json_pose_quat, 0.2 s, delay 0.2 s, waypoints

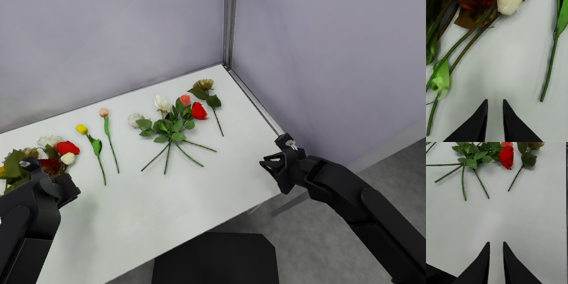R 433 -116 131, 53 56 -64, 72 -69 0, 16. L 352 437 59, 29 24 -93, 64 -77 1, 18. Base. Camera 220 26 607, 50 1 -87, 3 -100 1
{"right": {"position": [0.433, -0.116, 0.131], "rotation": [0.169, -0.832, -0.356, -0.390], "gripper": 0.016}, "left": {"position": [0.352, 0.437, 0.059], "rotation": [0.062, -0.923, -0.332, -0.182], "gripper": 0.018}, "base": [0.000, 0.000, 0.000]}

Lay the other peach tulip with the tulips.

{"right": {"rotation": [0.175, -0.831, -0.356, -0.390]}, "left": {"position": [0.246, 0.473, 0.069], "rotation": [0.081, -0.900, -0.381, -0.194], "gripper": 0.019}, "base": [0.000, 0.000, -0.001]}
